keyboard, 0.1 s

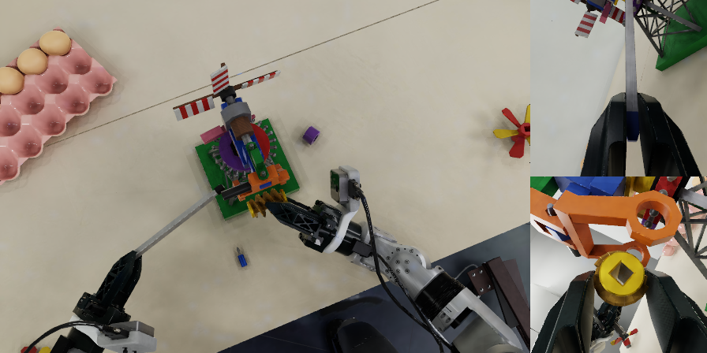R 7 719 171, -88 -35 32, -18 87 46, 32. L -173 726 96, 45 3 89, 38 90 -22, 8. Camera 829, 0 96 28, 100 0 0

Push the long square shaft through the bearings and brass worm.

R> x32 L> a2 r1 w4 e2 j2 x8
